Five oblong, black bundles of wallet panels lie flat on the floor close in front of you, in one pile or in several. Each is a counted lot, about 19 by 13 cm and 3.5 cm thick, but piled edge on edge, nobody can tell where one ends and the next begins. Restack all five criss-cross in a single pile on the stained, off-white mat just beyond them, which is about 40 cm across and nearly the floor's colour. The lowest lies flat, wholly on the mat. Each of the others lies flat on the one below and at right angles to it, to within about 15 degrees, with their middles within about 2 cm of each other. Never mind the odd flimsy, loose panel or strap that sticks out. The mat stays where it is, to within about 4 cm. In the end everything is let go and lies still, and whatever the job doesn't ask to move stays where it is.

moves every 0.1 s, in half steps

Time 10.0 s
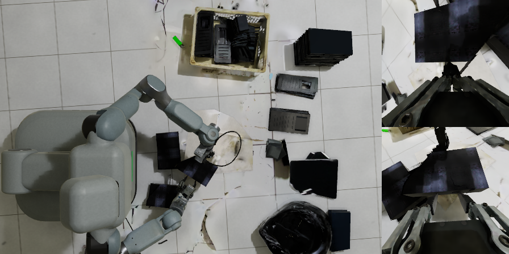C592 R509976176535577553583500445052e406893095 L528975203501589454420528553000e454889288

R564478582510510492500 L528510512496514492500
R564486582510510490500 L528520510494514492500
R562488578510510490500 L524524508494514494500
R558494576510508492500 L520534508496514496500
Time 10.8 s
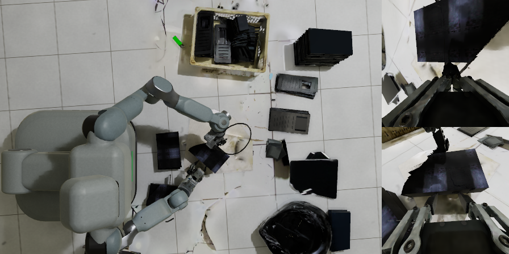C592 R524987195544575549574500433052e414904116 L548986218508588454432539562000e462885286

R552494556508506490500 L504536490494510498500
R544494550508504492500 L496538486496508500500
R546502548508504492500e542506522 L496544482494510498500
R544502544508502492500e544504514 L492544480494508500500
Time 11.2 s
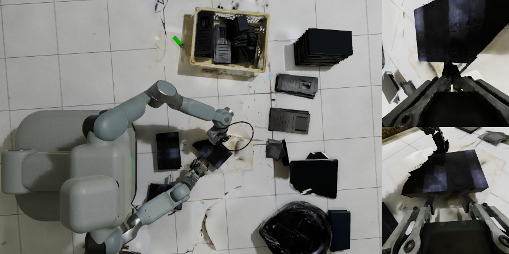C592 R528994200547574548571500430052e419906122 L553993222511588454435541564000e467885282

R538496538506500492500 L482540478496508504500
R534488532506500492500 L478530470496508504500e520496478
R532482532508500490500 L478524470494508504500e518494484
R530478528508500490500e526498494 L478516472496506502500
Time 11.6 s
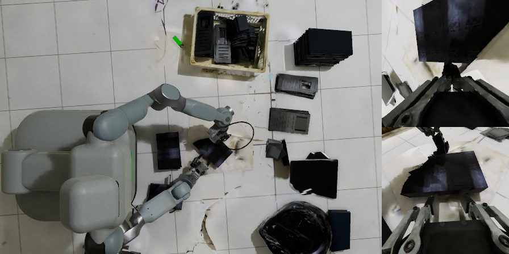C592 R529999202547574548571500430052e422906123 L554998224511588454435542564000e470884279

R526478524506500494500e526496490 L478512472496506504500
R516484514502498496500 L482508480498504502500
R508494504500500498500 L486508492500502502500
R496498494500500500500 L496508502
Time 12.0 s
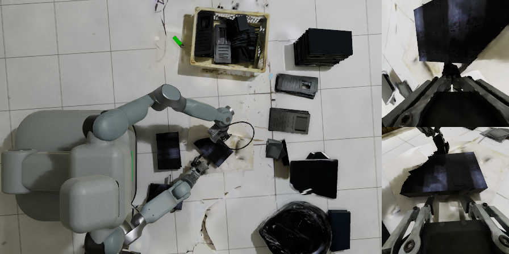C592 R530999202548574548571500430052e424906121 L554998224511588454435542564000e471883278

R486504484498500502500 L504508516502500502500e518486498
R480482478e488490462 L512486522e514480514
R478464476e482486452 L518462528
R486446486 L522442520
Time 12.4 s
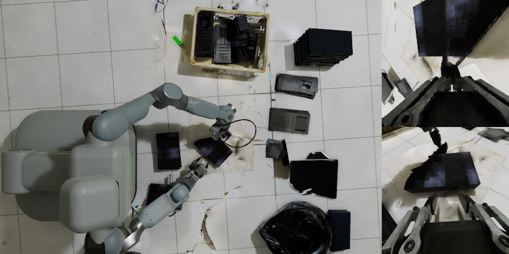C592 R527996198547575547571500430052e422904116 L555997228509589455435539565000e472881280

R490438496 L516436506
R494444498 L512444500
R498454494 L510454498
R500476496 L506474498
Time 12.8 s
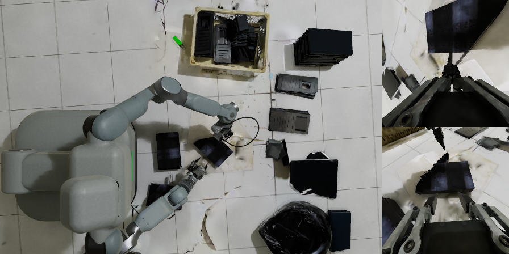C592 R525985198547574548572500430052e419903111 L557986229510589455435540565000e471878286

R502492496 L504488500e506488510
R500500494 L502498500e506490506
R500500494 L502500504
R500502494
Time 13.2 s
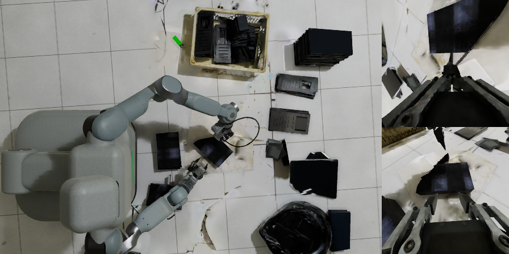C592 R525985198547574548571500430052e419903111 L557985228510589455435540565000e472877287

R502500496
R500500496
hold
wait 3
R492498496500498500500 L488498504500498502500
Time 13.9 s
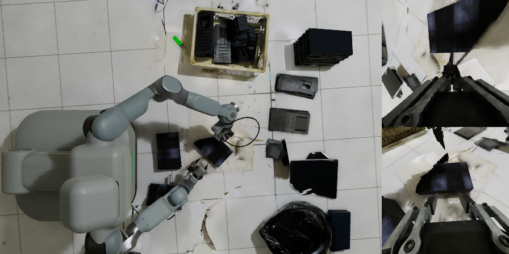C592 R525985197547574548571500430052e418902110 L557985229510589455435540564000e471877288

R482496494500494500500 L478496506500496504500
R466492488500486500500 L456492508498496510500
R456486488498482502500 L442488506498494514500
R450484484498478502500 L434484512498490516500
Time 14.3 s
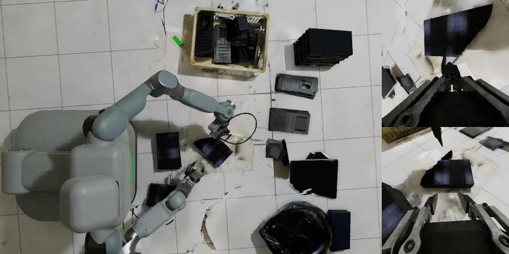C592 R519983194542575551577500437052e417900103 L549983231506589455429535560000e467876294

R448482488498476500500 L426484508496490516500
R454488486498480500500 L434486506496492514500
R452486490498480502500 L434486504496492514500
R450486488498480502500 L432484506494490514500
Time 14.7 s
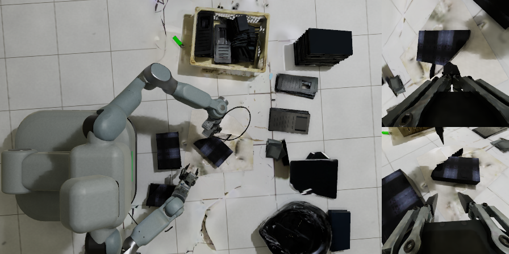C592 R510980190533576555586500448052e417895095 L535980233500588453421529554000e459875301

R450486484498478500500 L426486510494490514500
R468492494498486500500 L452492506498494510500
R470496494498486500500 L452494502496494510500
R460496492498480500500 L440494502494490512500
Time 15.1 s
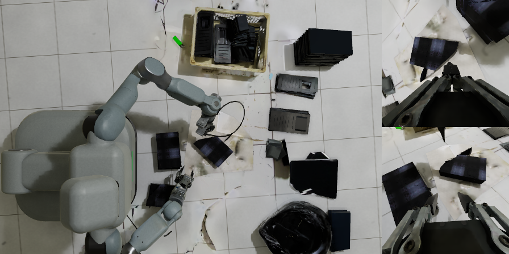C592 R502979188527577558591500458052e417891089 L524979235496586450415523547000e453874307

R454498482496478500500 L422500514496490516500
R472496492498486500500 L448498504496494510500
R472498496500486500500 L454498504494494508500
R466500492500482500500 L440498506492490512500
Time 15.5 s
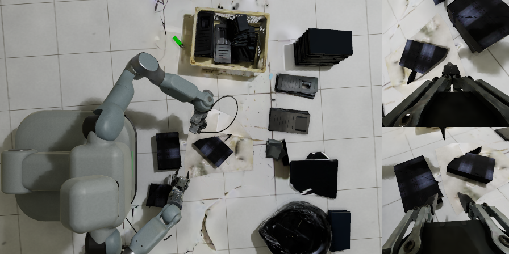C592 R497978186521578560594500467052e418887084 L515978236492584446411519542000e447872311

R458504484496480502500 L422504512494488514500
R474500492498486500500 L450502504496492508500
R476500496498486500500 L450502500496494508500
R466504492498482500500 L442500502492490512500
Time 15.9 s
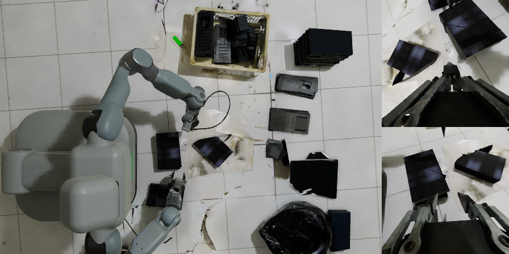C592 R489978183513579560598500479052e419884081 L501979238490581442407513534000e440870316

R460504490498480500500 L422506510492488516500
R474504494498488500500 L452506506496492508500
R478502496498488500500 L454504502496494506500
R474502496498484500500 L450500500492492508500
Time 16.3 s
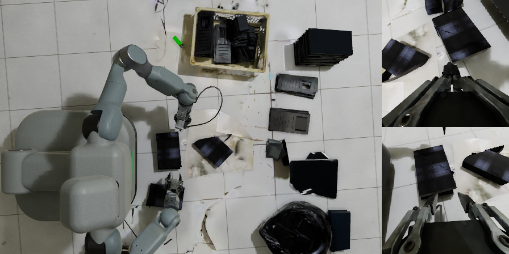C592 R485979182508580560599500488052e420882079 L493980239489578439404508528000e435868319

R474504492498484500500 L440506506494492510500
R484504496500490500500 L464504502496494506500
R486504496500492500500 L472500498496496504500
R486504496498492500500 L472500498496496504500
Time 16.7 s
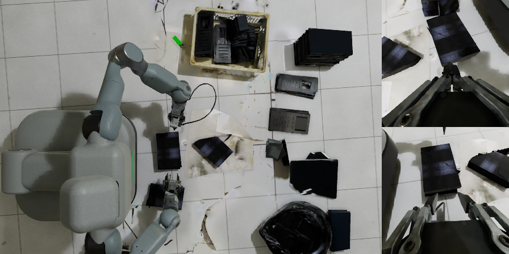C592 R481979181503580560600500496052e421881078 L483981240488575435403504523000e430865321

R486504496498494500500 L470502500496496506500
R488502498498494500500 L476502500496496504500
R488502498500494500500 L480502500
R492502500 L486500500
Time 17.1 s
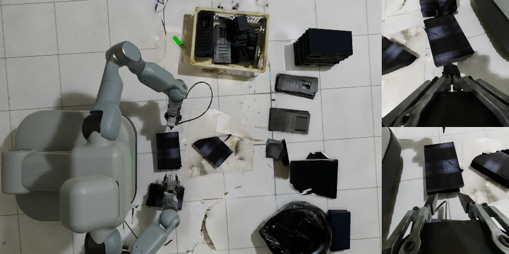C592 R479980180501580560600500499052e421880077 L479981241488574434402502520000e428864322

R494502498500496500500 L488498498498500502500e488504498
R492504498 L486500498498498504500e486504500
R492504498498496500500 L484502498
R490504498 L486500498498498502500
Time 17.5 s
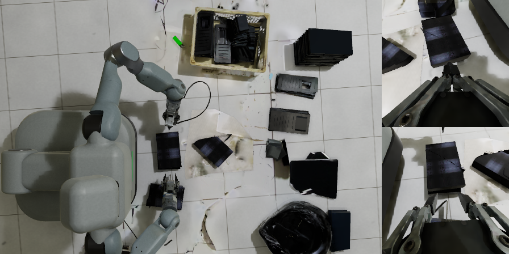C592 R478980180500580559600500501052e422880077 L477981241487573433402500519000e426864322

R494502498 L492498498
R496502498
hold
hold
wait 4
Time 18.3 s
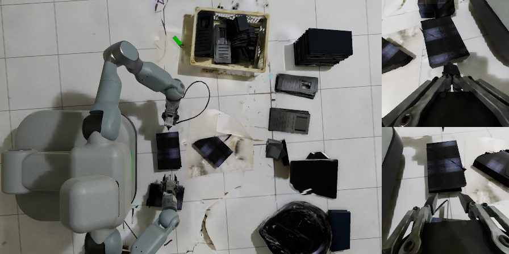C592 R477980180499581559600500501052e422880077 L476981240487573433402500519000e426864322

hold
R502508506500494500500 L494508502500496500500
R502516510500490500500 L490516504500492500500
R508526516500492500500 L482528504500492500500
R508534516500492500500 L480536506500492500500
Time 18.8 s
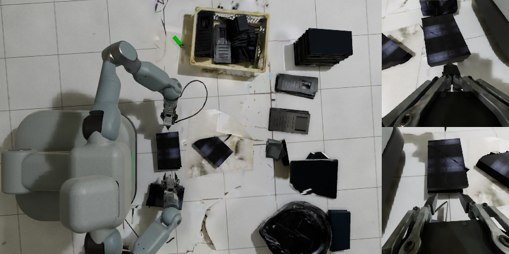C592 R477984182496581559600500507052e424883080 L475984241492572432401501513000e424865322

R504538514500494500500 L484542500500494502500
R504540510 L486544496
R500530518 L496532484
R498520530 L500522474
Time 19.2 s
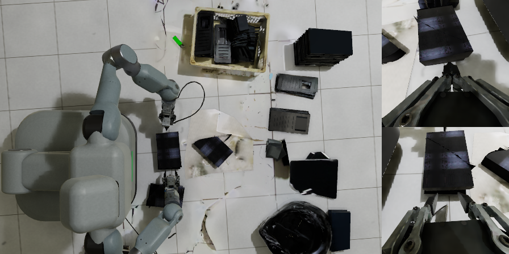C592 R477990184495581559600500510052e426886084 L473991240492572431401500511000e424869320

R496502538504498500500 L502506464496500500500
R492490538508498500500 L504492462494500498500
R494476534508498500500 L504480466492500498500
R492464540510498500500 L504466458490500498500
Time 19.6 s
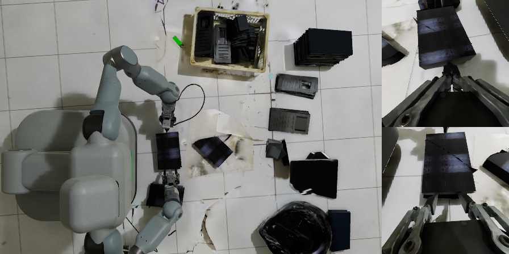C592 R477991187494581559600500510052e427887085 L473991237492572431401500511000e424870319

R492446540510498500500 L504450460490500498500
R492434538510498502500 L506438462492500498500
R492430538510496502500 L506436464492502498500
R492434538510496500500 L506438464490502498500
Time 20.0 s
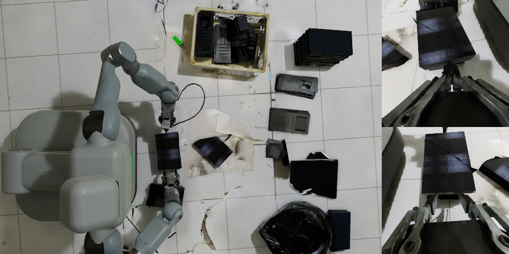C592 R477983187494581559599500510052e426885083 L473983236492572431401500511000e423865322

R492450538510498500500 L508456466490500496500
R490466538510498500500 L506472466492500496500
R486476538510498500500 L504482464492500498500
R488476538510498500500 L506482464492502498500
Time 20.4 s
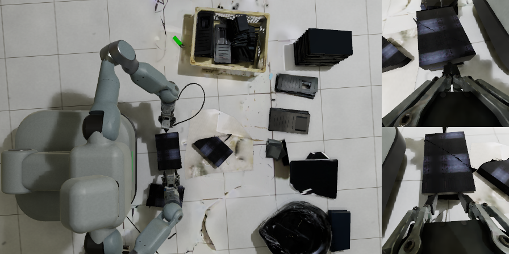C592 R477981187495581559600500510052e426884081 L473981236493572431401500511000e423863323

R488476538510496502500 L506482466492502498500
R490476538510496502500 L506482466492500498500
R490476538510498500500 L506482464492500498500
R490478538510498500500 L506482464492500498500
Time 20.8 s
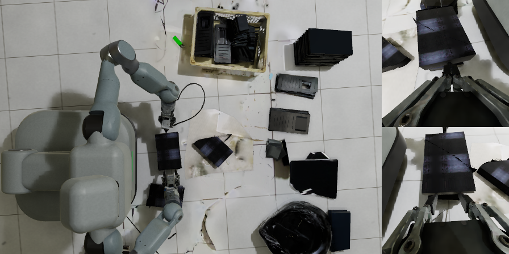C592 R477981187494581559600500510052e426884081 L473981236492572431401500511000e423863323

R488478538510498500500 L506482464490500498500
R490478536510498500500 L506482464490500498500
R490476536510496500500 L506482464490500498500
R490476536510496502500 L506482464490500498500
